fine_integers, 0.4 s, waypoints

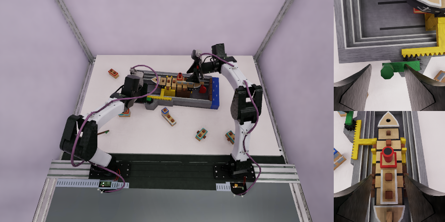R 476 -83 163, 9 93 -35, 100 -9 0, 53. L 381 178 109, 75 -12 -65, -16 -99 0, 54. Camera -168 6 935, 48 2 -88, 2 -100 -2
47554,-8317,16286,-15509,-14134,-10760,5325,38139,17816,10923,27842,-2262,12772,5406

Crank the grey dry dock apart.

47572,-8322,16295,-15513,-14137,-10762,5374,37447,17910,10321,28094,-2458,12256,0
